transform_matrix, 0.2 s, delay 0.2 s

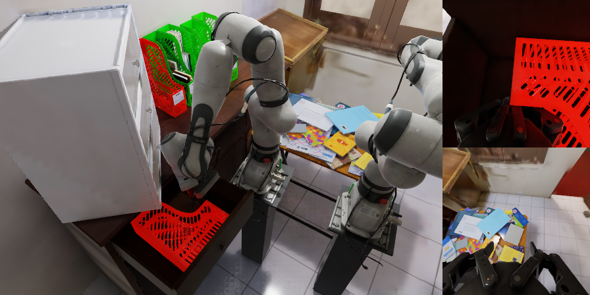R 349 -270 384, 46 3 -89, 1 -100 -3, 89. L -316 324 42, -4 -42 -91, -100 9 1, 4. Camera -854 -80 1047, 61 37 -70, 48 -87 -4
right matrix: 0.888 0.006 0.460 0.349 -0.007 -1.000 0.027 -0.270 0.460 -0.027 -0.887 0.384; gripper: 0.089
left matrix: -0.076 -0.996 -0.043 -0.316 -0.903 0.087 -0.421 0.324 0.423 0.007 -0.906 0.042; gripper: 0.004

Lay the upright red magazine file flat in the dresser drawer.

left matrix: -0.059 -0.997 -0.044 -0.316 -0.905 0.072 -0.420 0.324 0.422 0.015 -0.907 0.041; gripper: 0.000
